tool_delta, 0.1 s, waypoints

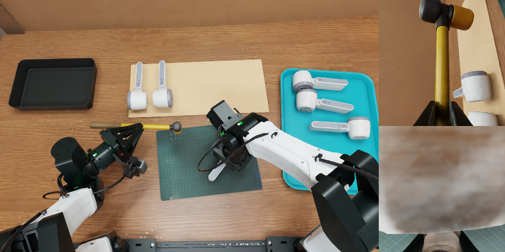R 91 772 185, -10 99 -2, 77 7 -63, 21. L -150 658 240, 70 17 69, -2 98 -22, 13. Camera 801, -2 94 35, 100 2 0

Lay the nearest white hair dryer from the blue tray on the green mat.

R501498499502500499479 L499499500500499500487
